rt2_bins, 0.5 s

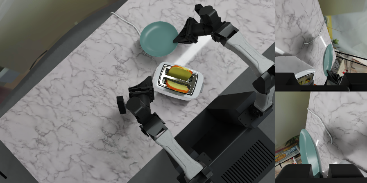R 532 -131 184, 59 51 -62, -57 -28 -77, 4. L 480 88 259, 65 -50 -58, 48 -33 82, 32. Camera 433 193 1320, 5 -3 -100, -70 -72 -1

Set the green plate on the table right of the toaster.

0 115 95 97 128 124 111 255 108 163 130 127 128 148 144
